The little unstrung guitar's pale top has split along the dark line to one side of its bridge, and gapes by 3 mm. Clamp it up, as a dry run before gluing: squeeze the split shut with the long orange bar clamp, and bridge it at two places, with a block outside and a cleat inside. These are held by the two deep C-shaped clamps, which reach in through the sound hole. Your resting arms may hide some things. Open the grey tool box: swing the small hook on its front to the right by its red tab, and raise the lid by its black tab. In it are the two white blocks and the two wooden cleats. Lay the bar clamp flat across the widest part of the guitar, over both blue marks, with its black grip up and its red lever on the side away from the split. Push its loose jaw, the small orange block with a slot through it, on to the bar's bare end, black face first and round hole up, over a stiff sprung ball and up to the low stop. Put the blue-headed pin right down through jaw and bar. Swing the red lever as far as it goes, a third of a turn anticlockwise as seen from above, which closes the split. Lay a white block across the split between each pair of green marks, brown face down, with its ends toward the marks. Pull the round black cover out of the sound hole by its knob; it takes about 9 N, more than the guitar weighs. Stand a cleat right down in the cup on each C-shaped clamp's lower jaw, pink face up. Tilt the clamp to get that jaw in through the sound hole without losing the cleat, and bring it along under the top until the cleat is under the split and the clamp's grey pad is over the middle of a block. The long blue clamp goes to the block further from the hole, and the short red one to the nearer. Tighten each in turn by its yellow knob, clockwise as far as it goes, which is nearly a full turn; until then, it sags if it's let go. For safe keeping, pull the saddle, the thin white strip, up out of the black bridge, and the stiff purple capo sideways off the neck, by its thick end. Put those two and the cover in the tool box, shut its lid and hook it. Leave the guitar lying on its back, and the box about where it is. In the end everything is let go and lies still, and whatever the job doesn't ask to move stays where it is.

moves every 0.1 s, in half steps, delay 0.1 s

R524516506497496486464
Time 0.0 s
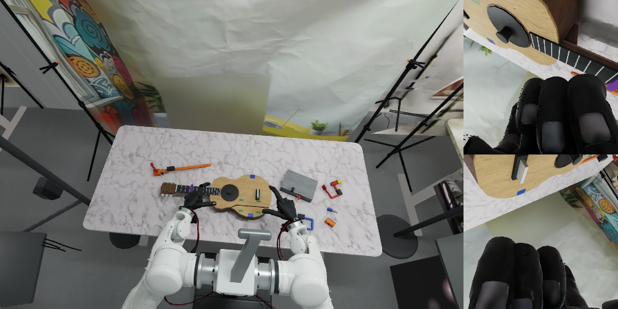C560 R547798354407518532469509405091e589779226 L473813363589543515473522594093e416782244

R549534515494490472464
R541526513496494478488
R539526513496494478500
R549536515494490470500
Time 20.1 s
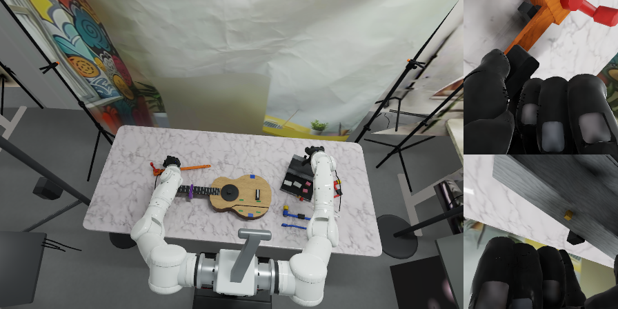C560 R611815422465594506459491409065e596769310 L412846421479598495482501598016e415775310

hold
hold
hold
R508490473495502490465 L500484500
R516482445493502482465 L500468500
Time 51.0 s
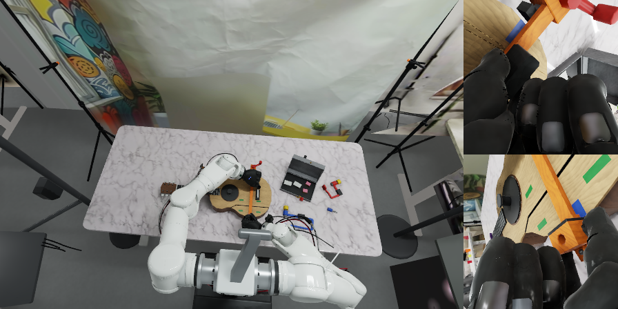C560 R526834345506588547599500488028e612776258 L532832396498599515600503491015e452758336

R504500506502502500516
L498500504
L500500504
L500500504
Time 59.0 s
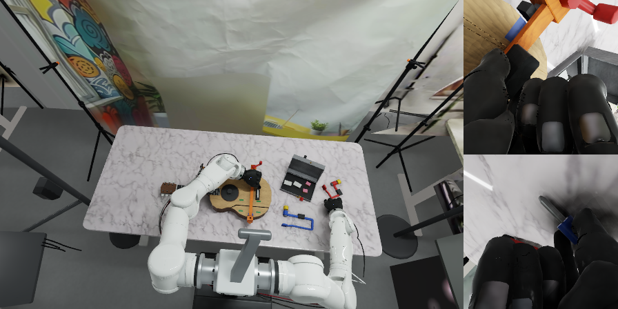C560 R639851362484599505469500405015e605782254 L532832396498599515599503490015e453758336

R486442501502500504490
R470446496505500510490
R449460493507500516490
R439470490507500520490
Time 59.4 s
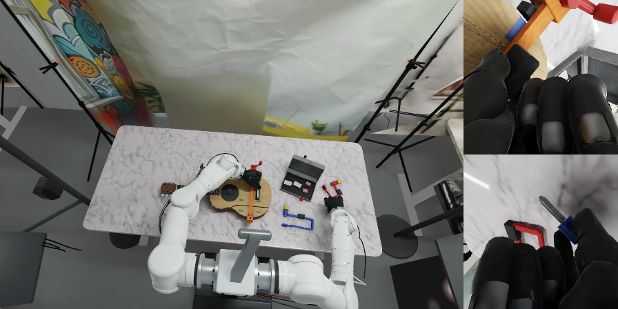C560 R635841361479598507469500405015e604781250 L532832396498599515599503490015e453758336

R435476488507500522490
R437476490509500521490
R435478490509500521490
R433478489507500522490
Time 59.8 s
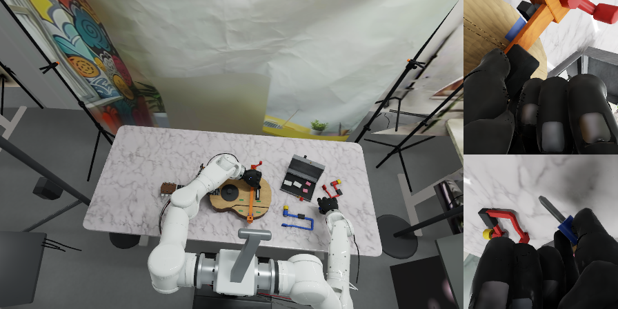C560 R623837359465593512468501405015e600783245 L532832396498599515599503490015e453758336

R459484493505500514490
R459484493505500514490
R445480490507500520490
R433480489507500522490
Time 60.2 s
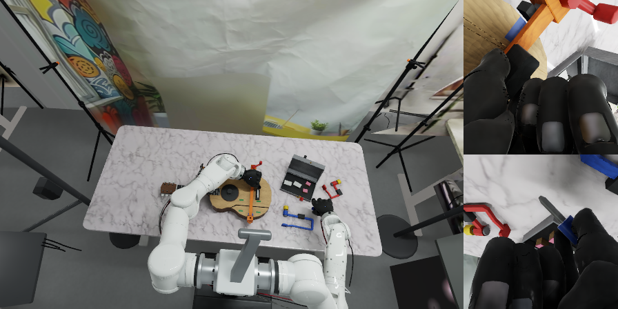C560 R610833357452586517468501405015e595784240 L532832396498599515599503490015e453758336

R461486493505500512490
R459486493505500514490
R443480492507502520490
R433478489507502522490
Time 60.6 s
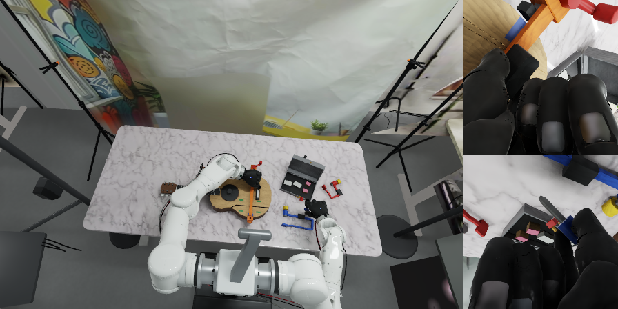C560 R599830355442578521467501405015e590785236 L532832396498599515599503490015e453758336

R457486493505500514490
R457488493505500514490
R443482492507500520490
R431480489509500521490
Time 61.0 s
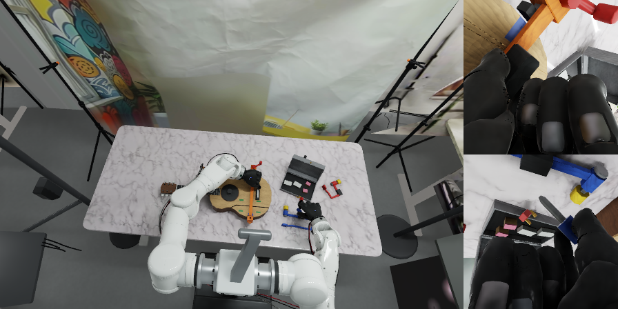C560 R589827354432569525467501406014e584786232 L532832396498599515599503490015e453758336

R458486495507500514490
R455486493505500514490
R443480492507502520490
R429480489508500524490
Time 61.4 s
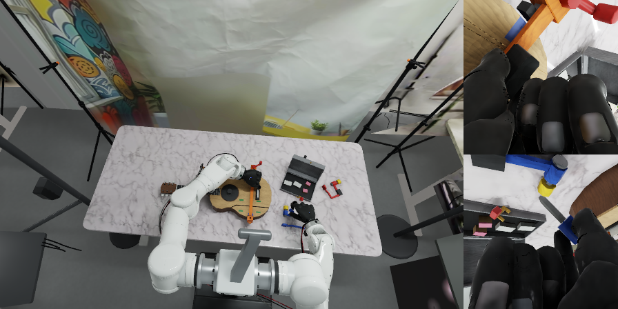C560 R578824352425559528466501406014e578786229 L532832396498599515599503490015e453758336

R457486493505500514490
R457486493505500514490
R441482492507500520490
R429480489508500524490
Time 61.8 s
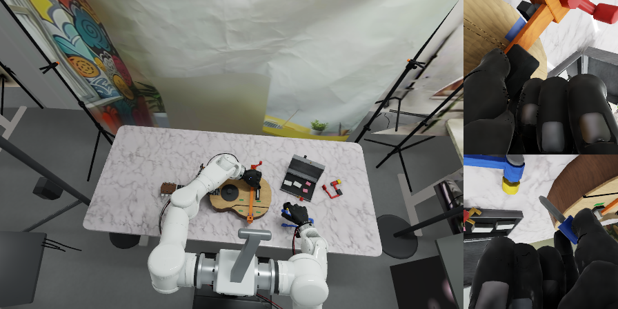C560 R567821350418548531465501406014e572785226 L532832396498599515599503490015e453758336

R457486493505500514490
R457486493505500514490
R441482490507500520490
R427480487510500523490
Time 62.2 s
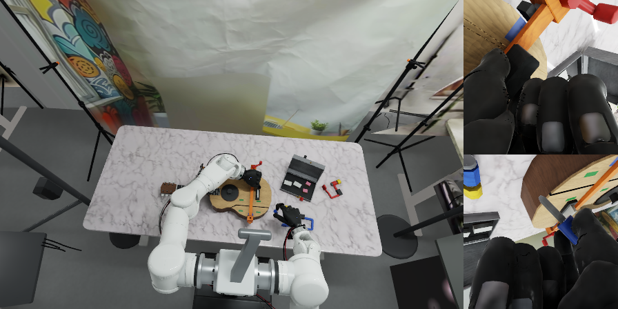C560 R556818348413536533465501406014e566784223 L532832396498599515599503490015e453758336

R455486493505500516490
R455488493505500516490
R443482490507500520490
R429482487508498524490
